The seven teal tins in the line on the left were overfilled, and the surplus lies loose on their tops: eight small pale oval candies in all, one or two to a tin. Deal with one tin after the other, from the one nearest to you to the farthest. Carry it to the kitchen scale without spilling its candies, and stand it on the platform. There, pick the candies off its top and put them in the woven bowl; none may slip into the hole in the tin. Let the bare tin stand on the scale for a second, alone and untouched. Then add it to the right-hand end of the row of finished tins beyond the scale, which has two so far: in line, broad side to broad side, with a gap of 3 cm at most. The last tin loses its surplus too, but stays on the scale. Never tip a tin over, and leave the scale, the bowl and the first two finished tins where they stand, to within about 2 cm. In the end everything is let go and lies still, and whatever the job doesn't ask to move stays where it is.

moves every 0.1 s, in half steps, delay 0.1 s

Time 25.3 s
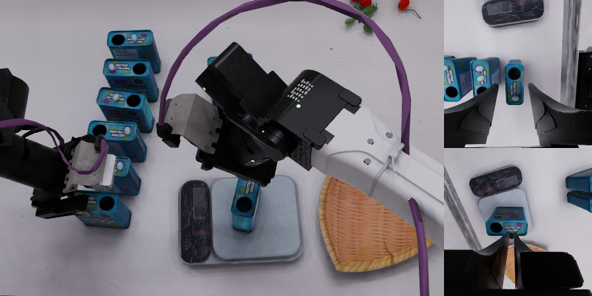C567 R505670312460591510526501596008 L450680309563577493491498400053

R645494510507558510500
R664504520513566515500
R661516528518568519500
R643554528517560516500
R626584527516554514500
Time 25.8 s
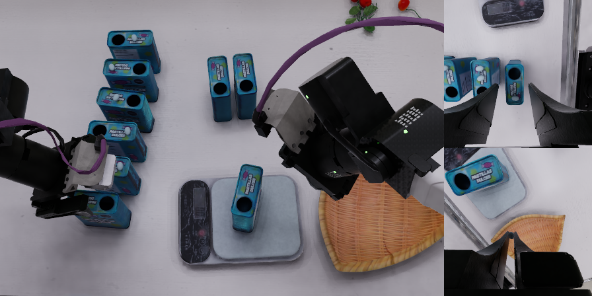C567 R536675311464589527561501580008 L450680309563577493491498400053

R596600525513542510500
R575602524514532508500
R546584525512522508500
R530572522512514508500
R515548520511508505500
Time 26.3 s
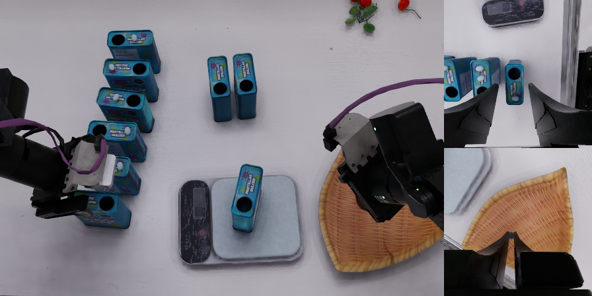C567 R552696310469589534576502565008 L450680309563577493491498400053

R510540513507506503500
R507526510504504502513
R508518506502504501513
R509512504500504500511
R510510502
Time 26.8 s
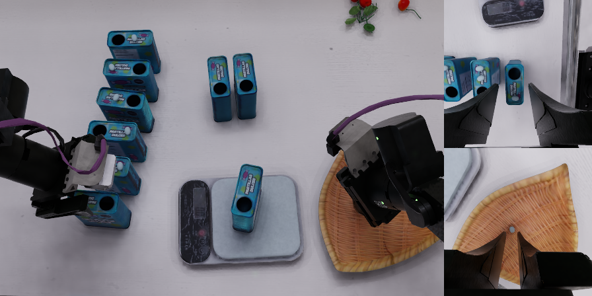C567 R552700312468588536576501565020 L450680309563577493491498400053

R511498500
R511482500
R502442501500512500500
R492402503504518502500
R458354510514542504500
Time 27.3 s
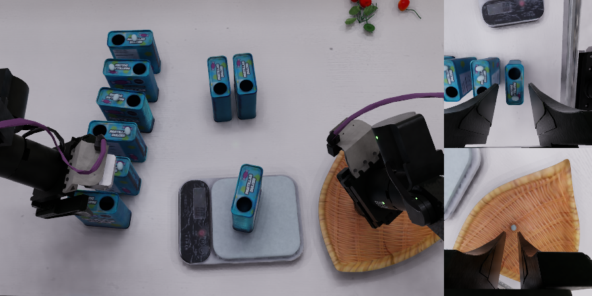C567 R553696311470589536578501562020 L450680309563577493491498400053

R434334506518562504500
R408352496516590503510
R406378495514616502510
R404424499513626499523
R408458505516628498517
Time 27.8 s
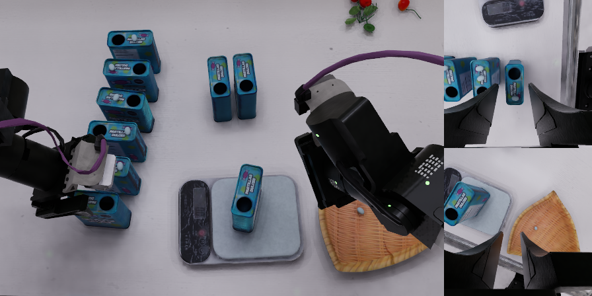C567 R527666312483582555596500529035 L450680309563577493491498400053

R417482509519612497522
R426488513521594498512
R451504517521566498512
R470518517518546499505
R504528511511528494500
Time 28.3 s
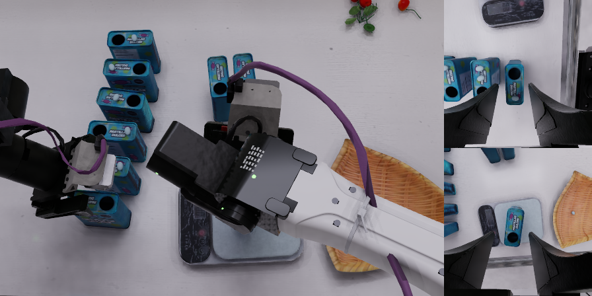C567 R505668312511578561598501482061 L450680309563577493491498400053

R516522509508516492500
R517510510508508492500
R520506509509504491500
R520506509507504490500
R518504508507504490500
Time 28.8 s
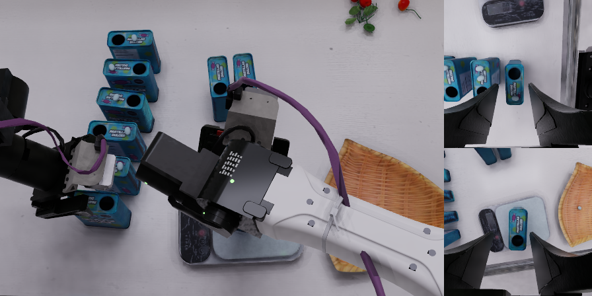C567 R505671312513578561597501477061 L450680309563577493491498400053

R518502508506504492500
R518502508507504490500
R517502505504502491500
R514502504503502493500
R511504500501500494500
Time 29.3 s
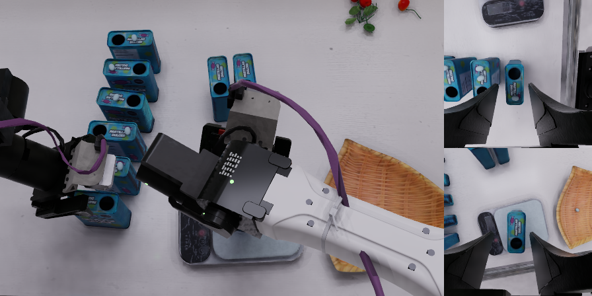C567 R506671314516576564597500476061 L450680309563577493491498400053

R509504500
R505504498
R503502499
hold
hold
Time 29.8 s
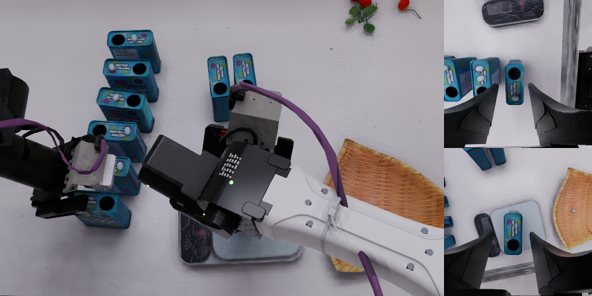C567 R507671314518575564597498475061 L450680309563577493491498400053

hold
R495510502501500503500
R491522505502498505500
R491538505
R490546509502498505500
R490534507502498505500
R492526508502498505500
R492512508502498505500
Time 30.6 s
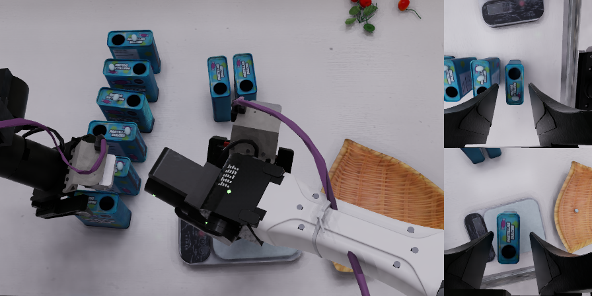C567 R509680313519575563597496476061 L450680309563577493491498400053

R492504508502498505500
R490496507501498507500
R490496507501498507500
R493496506502498505500
R492494503502498505500
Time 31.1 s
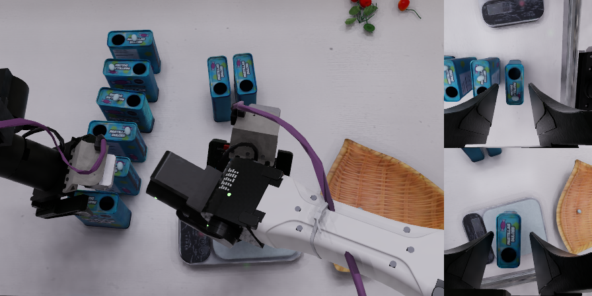C567 R508682313518575563597496477061 L450680309563577493491498400053

R492492503
R495492502
R497492501
R498494499
R501494498
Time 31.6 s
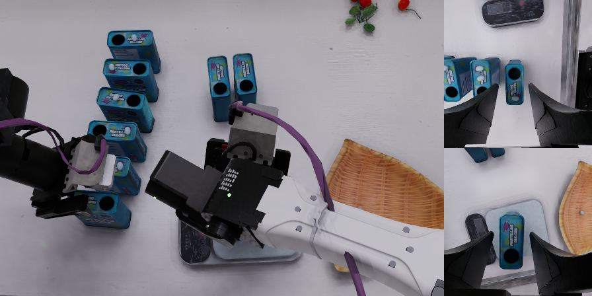C567 R507682314517575564597497477061 L450680309563577493491498400053

R501494498
R501494498
R500494500
hold
hold
hold
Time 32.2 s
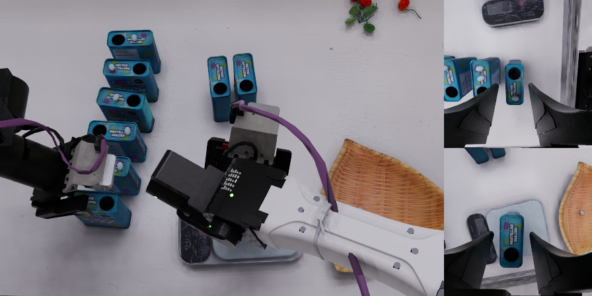C567 R507681314516575564597498477061 L450680309563577493491498400053

hold
R498502499497500501465
R498502499497500501465
R500502500500500500475
R500500500500502500492
R500486500500502500492
